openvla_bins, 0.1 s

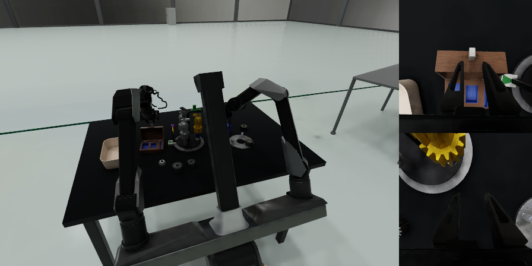R 58 -3 1114, -32 46 83, 83 -29 47, 31. L -267 -63 1144, -6 39 92, 99 -6 9, 24. Camera 680, 0 -85 -53

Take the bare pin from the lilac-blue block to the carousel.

133 121 136 127 136 131 83 129 129 128 128 129 128 66
